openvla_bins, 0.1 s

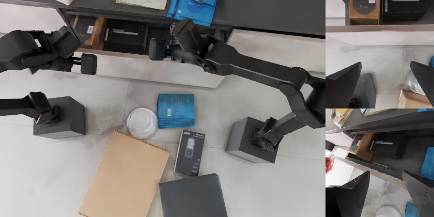R -1 -210 720, -58 -35 73, 81 -14 58, 51. L -295 -151 709, 3 -14 99, 99 11 -1, 78. Camera 970, 1 -23 -97

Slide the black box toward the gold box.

done
